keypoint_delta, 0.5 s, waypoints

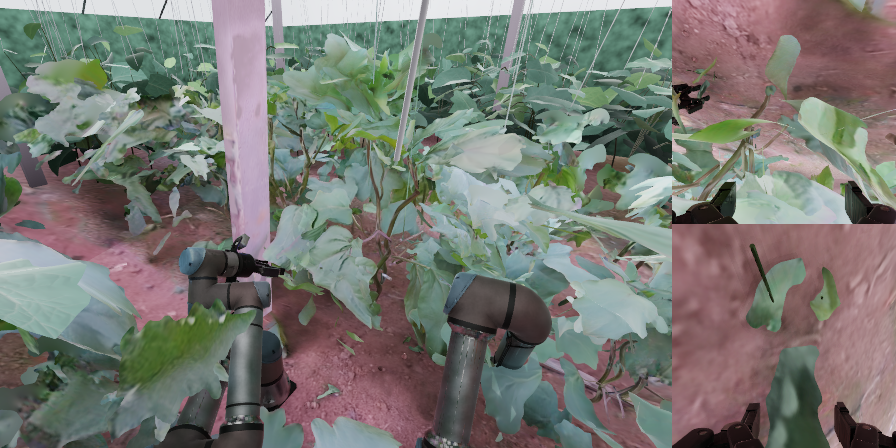R 398 1047 1072, -18 71 69, -53 -66 54, 63. L -206 659 973, 62 48 61, -74 11 66, 88. Camera 1079, 0 45 89, 100 0 0

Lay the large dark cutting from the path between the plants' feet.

R501507502496497504501501498
